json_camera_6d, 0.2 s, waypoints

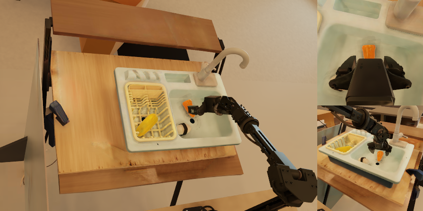R 126 6 973, -55 -4 83, 82 -21 53, 56. Camera 780, 40 -45 -80
{"arm": {"position": [0.126, 0.006, 0.973], "rotation": [-0.150, -0.977, -0.151, 0.821, -0.209, 0.531], "gripper": 0.056}}

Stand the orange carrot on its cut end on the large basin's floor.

{"arm": {"position": [0.117, 0.005, 0.985], "rotation": [-0.150, -0.976, -0.158, 0.825, -0.212, 0.524], "gripper": 0.056}}
